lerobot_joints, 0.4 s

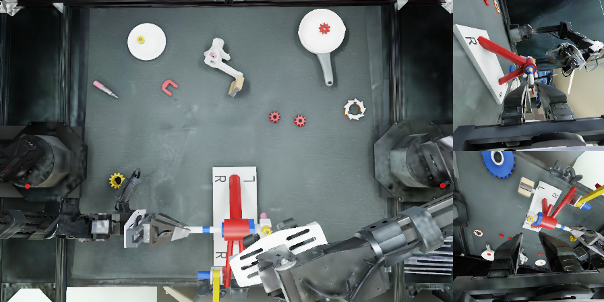R joints 21 11 -17 -1 95 -90, -141 -76 237, 3 -1 -100, -37 93 -2, 35. L joints -43 12 59 -46 -78 -72, -152 92 144, 1 -100 1, -9 0 100, 14. Camera -21 -3 832, 6 1 -100, 0 -100 -1
{"right_j1.pos": 20.5, "right_j2.pos": 11.4, "right_j3.pos": -17.0, "right_j4.pos": -1.2, "right_j5.pos": 95.4, "right_j6.pos": -90.2, "right_grip.pos": 57, "left_j1.pos": -43.4, "left_j2.pos": 12.0, "left_j3.pos": 59.2, "left_j4.pos": -46.1, "left_j5.pos": -78.4, "left_j6.pos": -71.6, "left_grip.pos": 23}

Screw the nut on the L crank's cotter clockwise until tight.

{"right_j1.pos": 20.6, "right_j2.pos": 11.4, "right_j3.pos": -17.4, "right_j4.pos": -1.0, "right_j5.pos": 95.9, "right_j6.pos": -90.6, "right_grip.pos": 59, "left_j1.pos": -44.0, "left_j2.pos": 11.1, "left_j3.pos": 58.9, "left_j4.pos": -46.8, "left_j5.pos": -77.6, "left_j6.pos": -28.9, "left_grip.pos": 14}
